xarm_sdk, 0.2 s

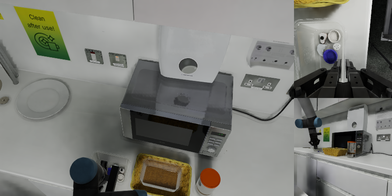R 418 247 61, 24 0 -97, -97 0 -24, 9. Camera 135 1 1025, 60 14 -79, 22 -97 0
arm.set_servo_cartesian([418.3, 246.6, 61.5, -166.1, 0.2, -89.9])
arm.set_gripper_position(89)

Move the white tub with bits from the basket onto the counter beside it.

arm.set_servo_cartesian([416.2, 247.1, 59.4, -166.4, 0.1, -90.0])
arm.set_gripper_position(1)
